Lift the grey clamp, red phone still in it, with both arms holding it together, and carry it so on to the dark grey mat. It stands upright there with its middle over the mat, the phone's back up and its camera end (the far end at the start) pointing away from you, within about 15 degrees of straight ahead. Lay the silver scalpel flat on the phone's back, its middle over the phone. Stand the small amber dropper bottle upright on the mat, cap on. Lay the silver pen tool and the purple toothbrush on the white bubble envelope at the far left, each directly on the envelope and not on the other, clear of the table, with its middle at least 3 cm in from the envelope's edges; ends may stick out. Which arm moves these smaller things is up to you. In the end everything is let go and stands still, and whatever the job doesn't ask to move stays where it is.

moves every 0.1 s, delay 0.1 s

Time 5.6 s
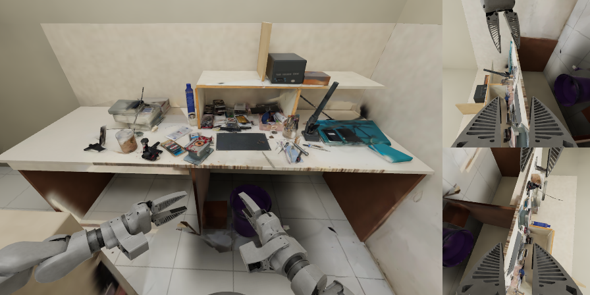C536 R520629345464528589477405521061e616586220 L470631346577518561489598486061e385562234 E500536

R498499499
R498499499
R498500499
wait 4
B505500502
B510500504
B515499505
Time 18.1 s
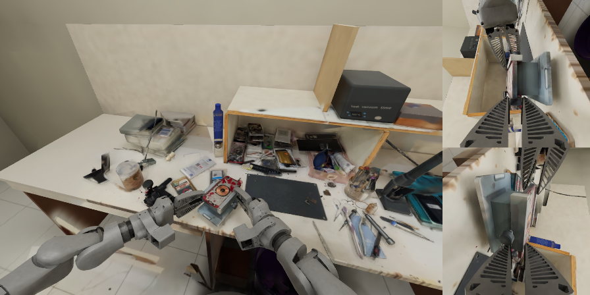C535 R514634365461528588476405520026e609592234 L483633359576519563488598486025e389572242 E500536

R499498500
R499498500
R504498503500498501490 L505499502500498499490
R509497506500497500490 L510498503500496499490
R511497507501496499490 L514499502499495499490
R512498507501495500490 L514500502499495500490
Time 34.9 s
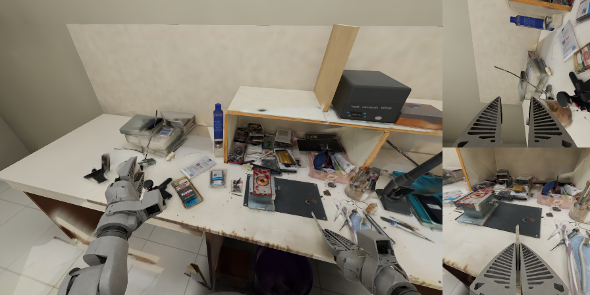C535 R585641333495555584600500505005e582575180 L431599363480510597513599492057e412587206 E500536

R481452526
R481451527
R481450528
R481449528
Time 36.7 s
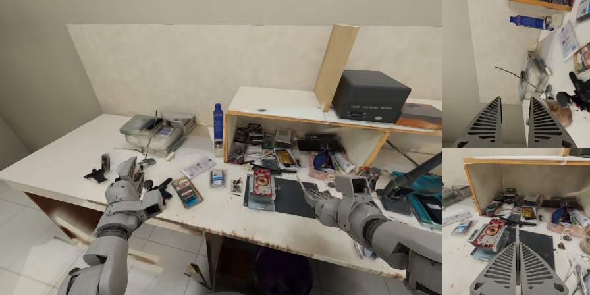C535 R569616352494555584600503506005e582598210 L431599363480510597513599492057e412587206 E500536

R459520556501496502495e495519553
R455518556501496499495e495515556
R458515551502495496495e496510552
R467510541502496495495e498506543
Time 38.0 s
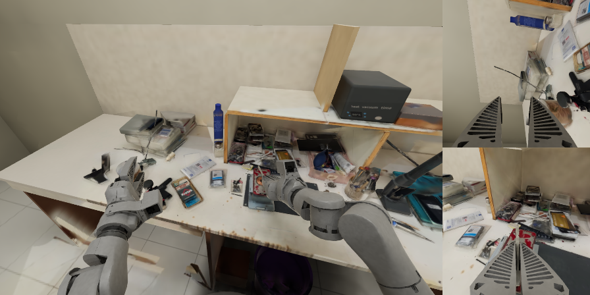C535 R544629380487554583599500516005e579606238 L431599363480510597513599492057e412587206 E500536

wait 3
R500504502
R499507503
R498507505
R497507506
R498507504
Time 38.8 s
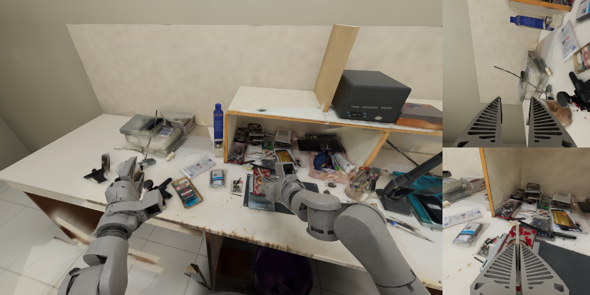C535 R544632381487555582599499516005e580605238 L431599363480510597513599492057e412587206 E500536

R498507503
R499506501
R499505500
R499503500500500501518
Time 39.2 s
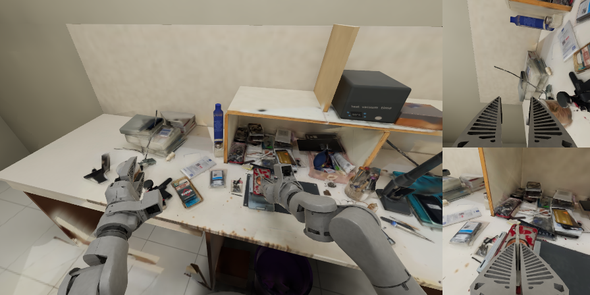C535 R543635382487555583599499515005e580605237 L431599363480510597513599492057e412587206 E500536

R498501500500500501518
R498499500501500501515
R498499500
R498500499
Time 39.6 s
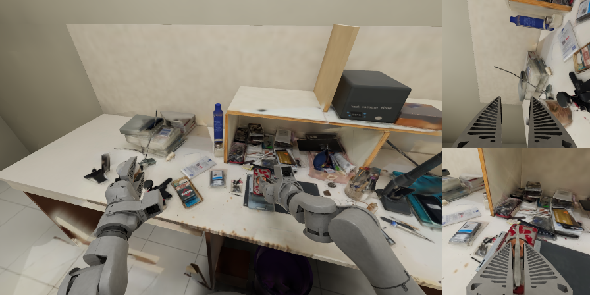C535 R544635382487554583599500515021e580605237 L431599363480510597513599492057e412587206 E500536

hold
hold
R499490500
R499482500
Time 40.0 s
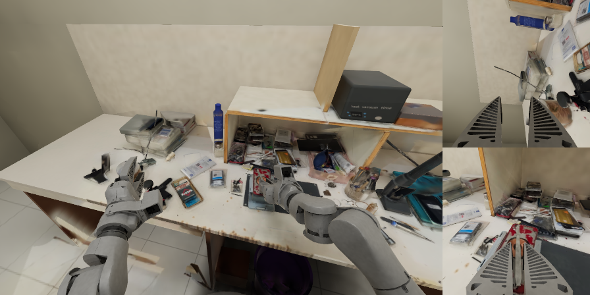C535 R543635381487554583599500516022e580605237 L431599363480510597513599492057e412587206 E500536

R506474499500500500515
R510470497500500500515
R512469496500501500509
R511470496e507498513
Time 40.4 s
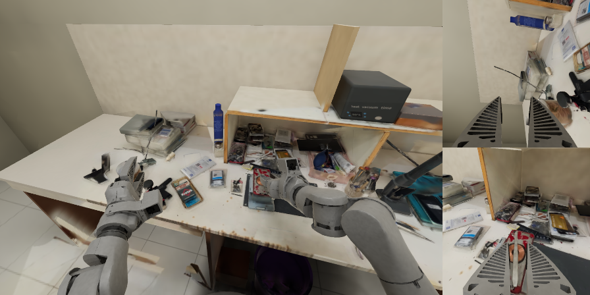C535 R545626380487555583599500516035e580605240 L431599363480510597513599492057e412587206 E500536

R507480498e511498509
R507491501
R502498501
R502498501
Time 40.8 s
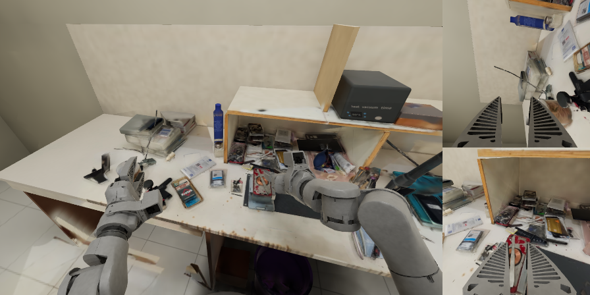C535 R547620380487555583599501515036e581605243 L431599363480510597513599492057e412587206 E500536

R502498500
hold
R502499500
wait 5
R501501501e502500499
R506502503500501501500e502500497
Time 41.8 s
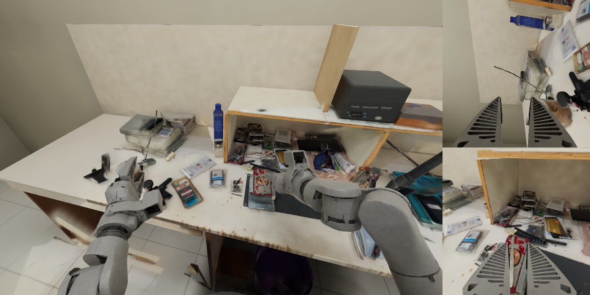C535 R548620380487555583599500515036e581605243 L431599363480510597513599492057e412587206 E500536

R513504506500502503500e501500495
R520506508501503505500e501500492
R527509509501504506500e501500488
R533512509501504507500e501499487
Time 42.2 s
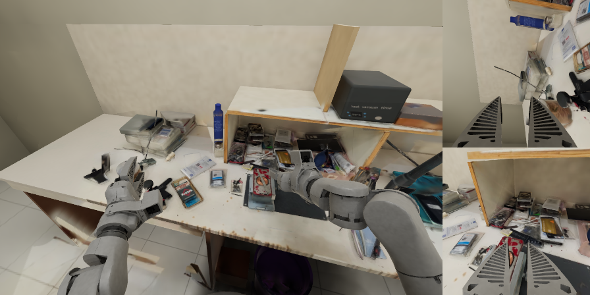C535 R556621383487553584599505512036e582605240 L431599363480510597513599492057e412587206 E500536

R540512509502505507500e501499486
R547512506502505506500e501499484
R554513502503505505500e502498483
R559513498504504504500e502498480
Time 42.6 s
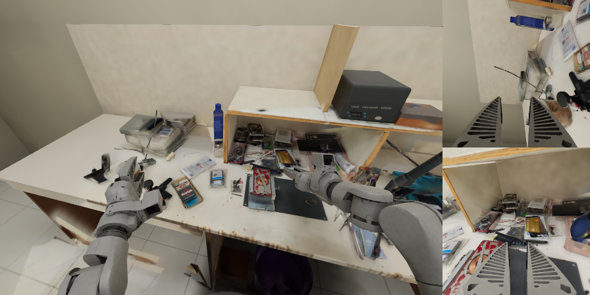C535 R572624386488549586599512506036e583604236 L431599363480510597513599492057e412587206 E500536

R562515491503503503500e503497479
R564515484503502501500e503496479
R565515477503501499500e503496478
R563517469502500498500e503495477
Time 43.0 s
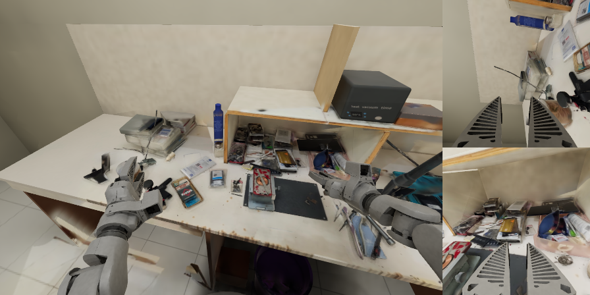C535 R599627383490544589599514504036e585603229 L431599363480510597513599492057e412587206 E500536

R560518462501499497500e503494477
R555518455499498496500e503493478
R549519450498497495500e503493478
R543520447497496495500e503493479
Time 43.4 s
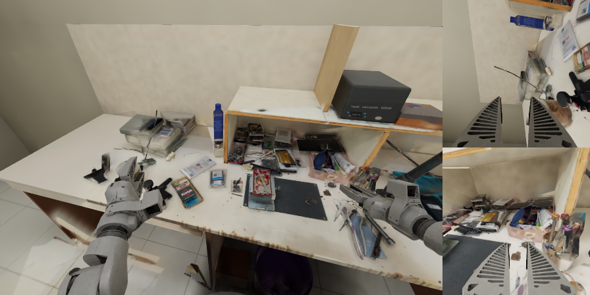C535 R623632368491543590599509506036e587600220 L431599363480510597513599492057e412587206 E500536

R537521445495496495500e503492480
R532520445495496496500e502492482
R525518447495496497500e502493484
R519517452494496497500e501494486
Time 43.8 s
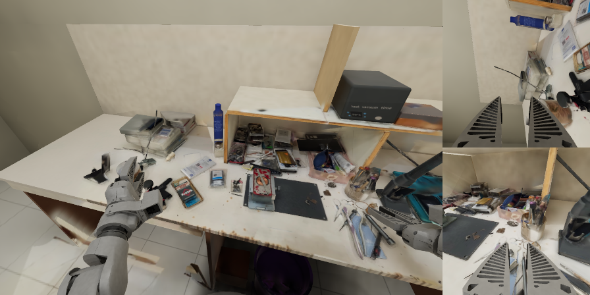C535 R639638347489548587599503511036e589598213 L431599363480510597513599492057e412587206 E500536

R514514459495496497500e501495489
R509510470496497498500e501496491
R505508481497498499500e500497494
R502505491e500499497
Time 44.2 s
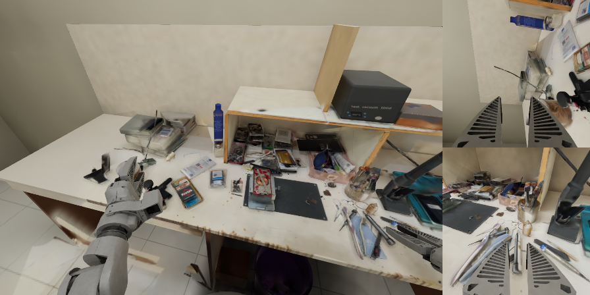C535 R644642333487554583599501515036e589596209 L431599363480510597513599492057e412587206 E500536

R501503496
R500502498
R500502498
hold
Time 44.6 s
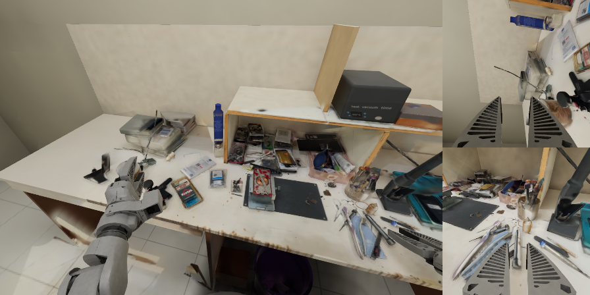C535 R645642332487554583599500516036e590595209 L431599363480510597513599492057e412587206 E500536

hold
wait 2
R499503505
R498507510500501500500
R497508514
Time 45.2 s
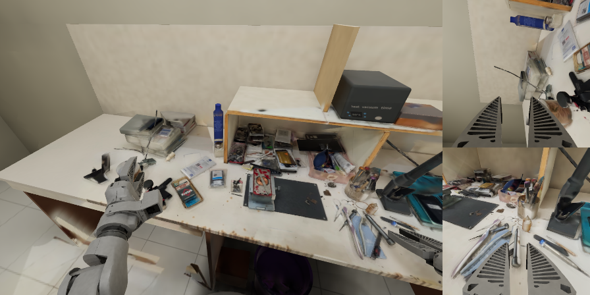C535 R645644332487555583599500516036e589596209 L431599363480510597513599492057e412587206 E500536

R497508515501502500500
R498507514
R497507513
R497508513
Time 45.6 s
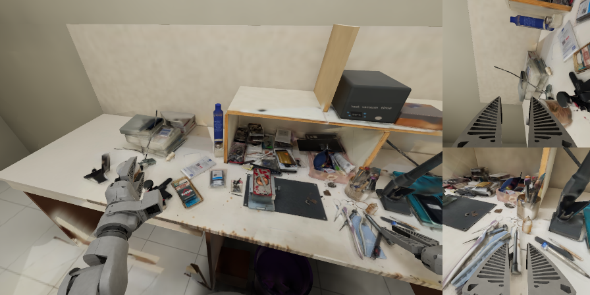C535 R644647337489555583599500514036e589597212 L431599363480510597513599492057e412587206 E500536

R497508515
R498507514
R498508512
R498509510
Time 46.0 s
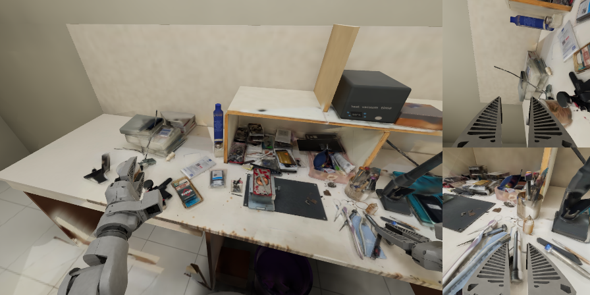C535 R643650341489554583599500514036e588598215 L431599363480510597513599492057e412587206 E500536

R499507507
R499504505
R499501504500500500464
R498500503500500500464
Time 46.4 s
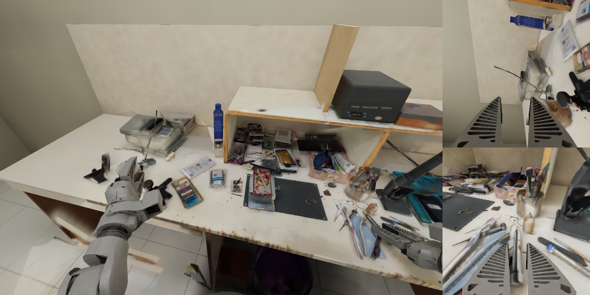C535 R643653343489554583599500514026e588599217 L431599363480510597513599492057e412587206 E500536

R499500502500500500484
R498501502500500501486
R498500502500500501486
R498500502500500500486
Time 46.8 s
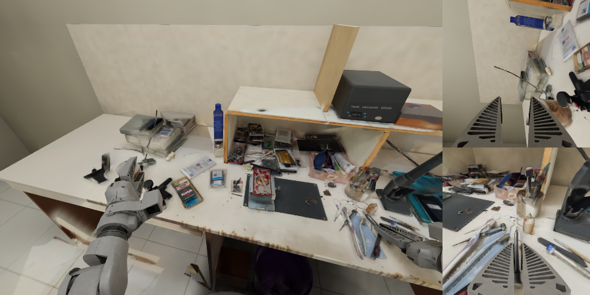C535 R643653343489554583599500514014e588599217 L431599363480510597513599492057e412587206 E500536

R499493501
R499486500
R489471504
R478459509
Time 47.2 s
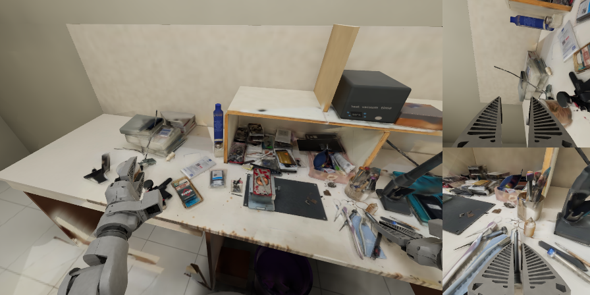C535 R641647344488555583599500514014e588599216 L431599363480510597513599492057e412587206 E500536

R473454511
R473454510
R473455510
R473455510
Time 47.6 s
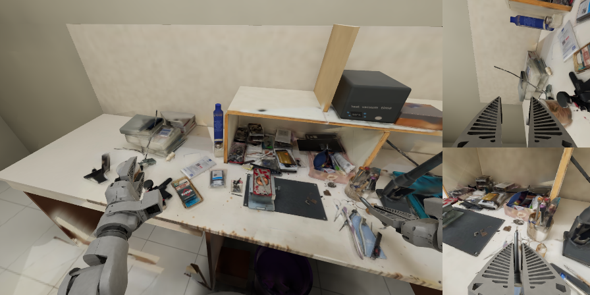C535 R631632348488555583599500514014e588598215 L431599363480510597513599492057e412587206 E500536

R474453512
R474451513
R485469508
R496487504
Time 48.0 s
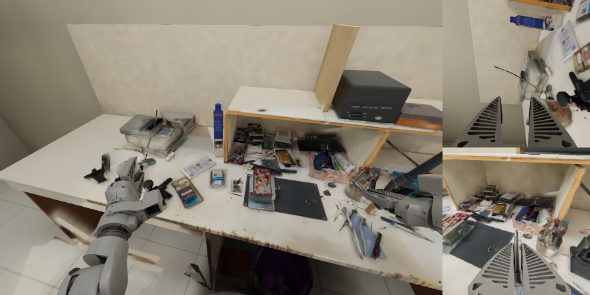C535 R620615352488555583599500514014e590599219 L431599363480510597513599492057e412587206 E500536

R502497501
R501497500
R501498500
R501498500
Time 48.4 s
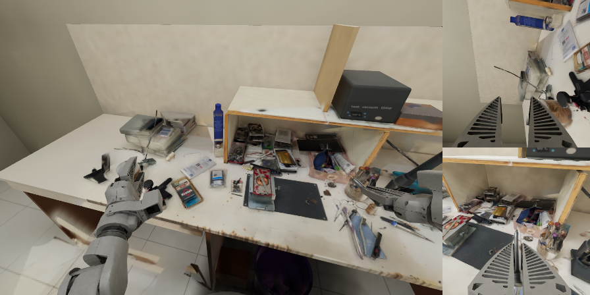C535 R619614353488555583599500514014e591599220 L431599363480510597513599492057e412587206 E500536

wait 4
R499501502500500501490e500501502
R493503508501499502490e498502505
R484507517502498504490e496504510
R473509527503497507490e493507516
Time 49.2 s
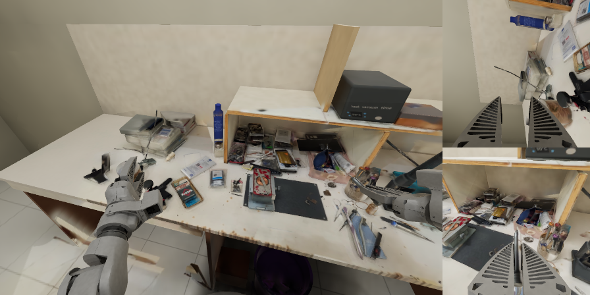C535 R618614355487554583599502514014e590600222 L431599363480510597513599492057e412587206 E500536

R465509535503496508490e491508522
R456509543504495509490e489509527
R447508549505495510490e487509530
R437507553505494511490e485508533
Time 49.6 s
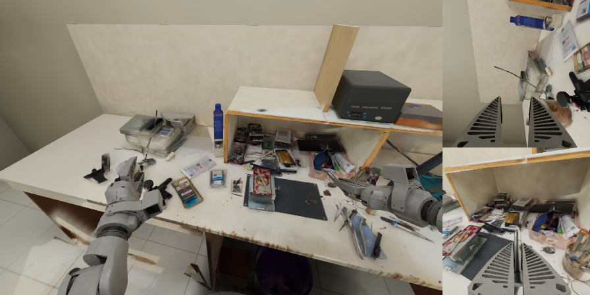C535 R599620371474547584597514521014e586603232 L431599363480510597513599492057e412587206 E500536

R427505555504493512490e484507537
R418502557504492511490e484505540
R410499556504491510490e482503542
R404496553503490509490e482501543
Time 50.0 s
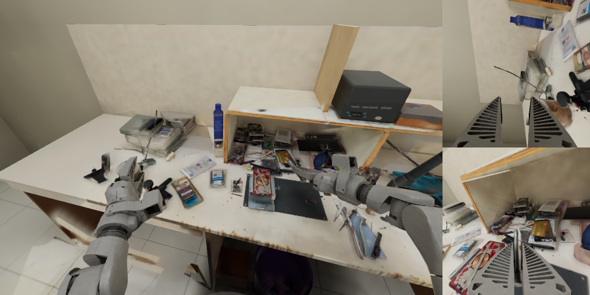C535 R570623389460540582591527531014e580605244 L431599363480510597513599492057e412587206 E500536

R399494548502490508490e482498543
R395492543502490506490e481495543
R395493535502490504490e481493541
R396495528501490502490e482491540
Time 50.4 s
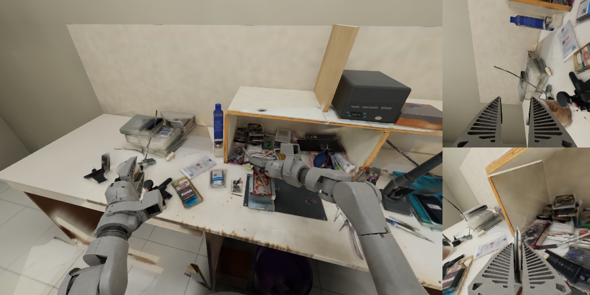C535 R521623407443534574581536546014e571604262 L431599363480510597513599492057e412587206 E500536

R402498521500491499490e484488539
R410501515501492497490e485487537
R421505511501493494490e486486534
R431511507501493492490e487484533
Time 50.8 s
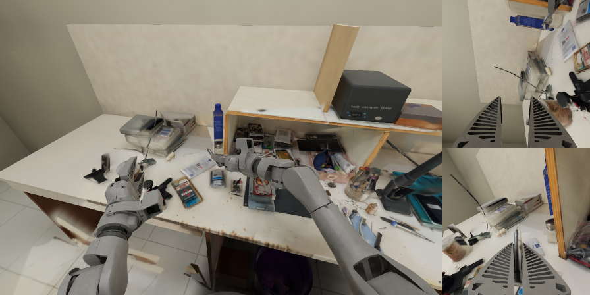C535 R487626410436537567577534555014e566600274 L431599363480510597513599492057e412587206 E500536

R444513507502495491490e489484531
R457516507502496490490e491484528
R469517508503497489490e493484526
R480516510504499488490e494484523
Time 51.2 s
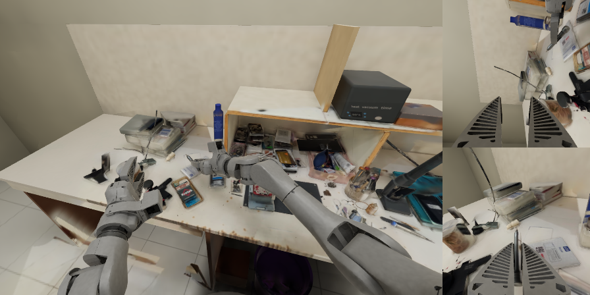C535 R465635411436546562576523561014e561594285 L431599363480510597513599492058e412587206 E500536

R490515512504500488490e495485520
R497512513504500490490e496487517
R501510513504500491490e497489514
R504508511504501492490e498491511
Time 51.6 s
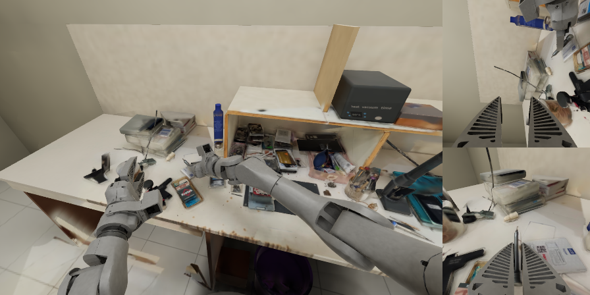C535 R461643414444553564578508562014e560589292 L431599363480510597513599492058e412587206 E500536

R503504509503501495490e499493508
R502501506502500497490e499496505
R501499504e499498502
hold
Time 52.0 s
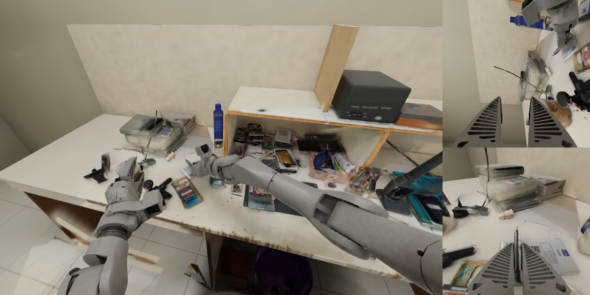C535 R463645417448554566579501561014e559587295 L431599363480510597513599492058e412587206 E500536

hold
R499502499
R499502499
R499501499
hold
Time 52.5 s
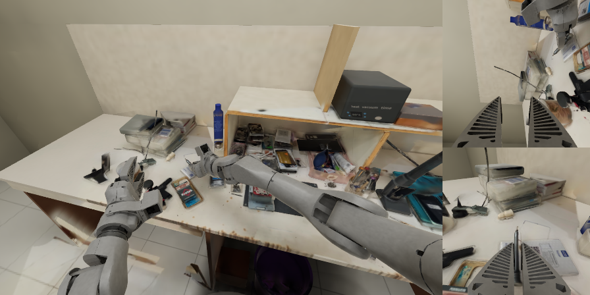C535 R463645417448555566579500562014e559587295 L431599363480510597513599492058e412587206 E500536

hold
R498504501
R497507502
R496506504
R495506504
R496506503
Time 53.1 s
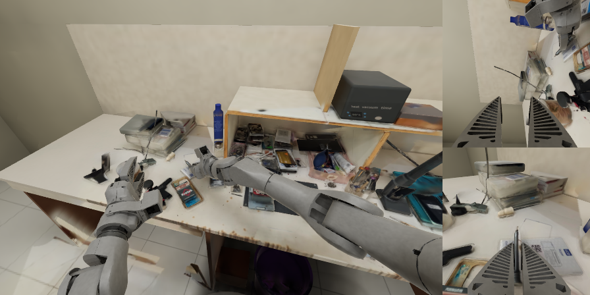C535 R462648417448555566579500562014e557587295 L431599363480510597513599492058e412587206 E500536

R498507502
R499505501
R499504501
R499502500500500501515
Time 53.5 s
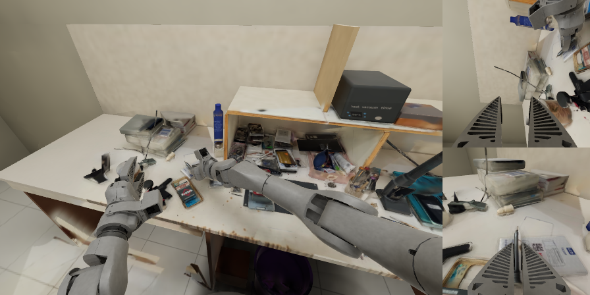C535 R461651418448555566579500562014e555586295 L431599363480510597513599492058e412587206 E500536

R499500500500500501515
R500500500500500500513
hold
hold
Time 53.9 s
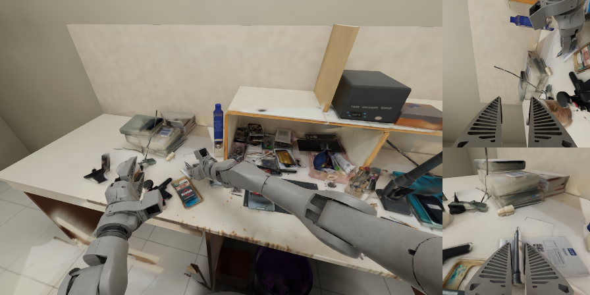C535 R461651418448554566579500562027e555586295 L431599363480510597513599492058e412587206 E500536

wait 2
R501492500
R500483500
R508470487500501501528
R515461475500501501528
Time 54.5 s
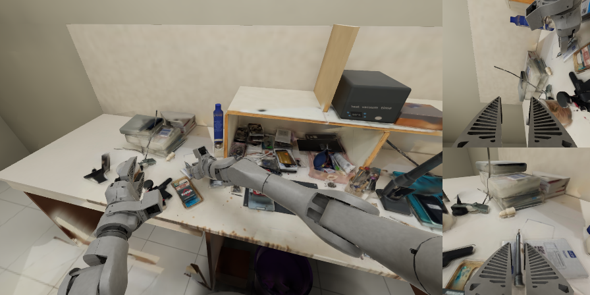C535 R460646417448554566578500562033e557587295 L431599363480510597513599492058e412587206 E500536

R520464466500500499516
R521465465
R520465465
R520465465
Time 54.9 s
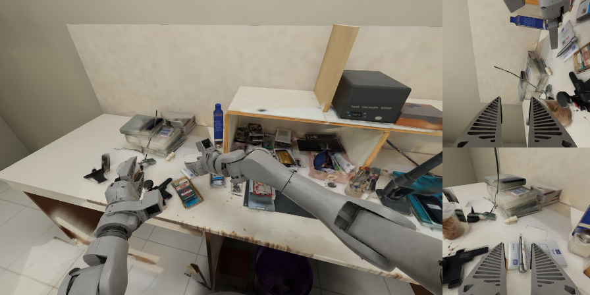C535 R467629405448554566579500562054e570590291 L431599363480510597513599492058e412587206 E500536

R519465464
R518464464
R511480478
R505496492
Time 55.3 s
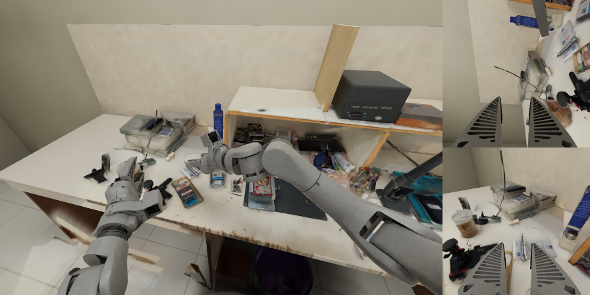C535 R473615392448554566579500562054e577592288 L431599363480510597513599492058e412587206 E500536

R503501499
R502500500
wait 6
R501499501500501501500e500502498
R505496504500503504500e498506492
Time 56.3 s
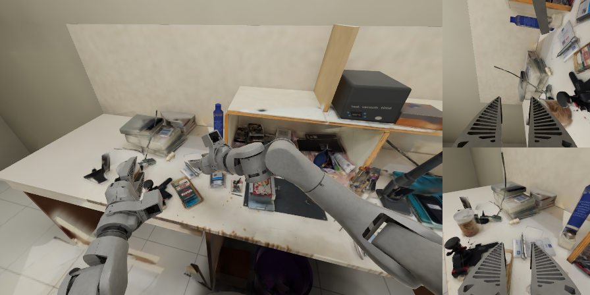C535 R474615391448554566579500562054e577592286 L431599363480510597513599492058e412587206 E500536

R510491509500507508500e495512483
R518489513500511512500e493517474
R532492516500515514500e492520465
R550498518500519514500e491522456
